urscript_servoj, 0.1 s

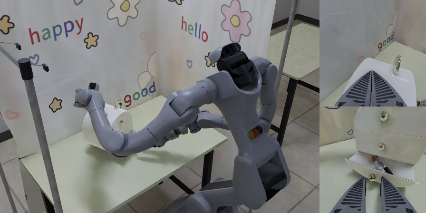R joints -63 -15 -39 -116 1 -38 4, 425 155 53, 60 60 -53, 71 -71 1, 42. L joints 30 55 8 -103 -27 51 -51, 620 243 250, 52 -55 -65, -73 -69 -1, 0. Camera -794 1015 1332, 63 -53 -56, -64 -77 0
servoj([-1.0980, -0.2575, -0.6874, -2.0220, 0.0100, -0.6713, 0.0667]) # right
rq_move(167) # right
servoj([0.5266, 0.9661, 0.1438, -1.7949, -0.4736, 0.8966, -0.8864]) # left
rq_move(255) # left

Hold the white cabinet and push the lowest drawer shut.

servoj([-1.0054, -0.1985, -0.6858, -1.9270, 0.0237, -0.6885, 0.0857]) # right
rq_move(165) # right
servoj([0.5272, 0.9672, 0.1451, -1.7937, -0.4738, 0.9001, -0.8868]) # left
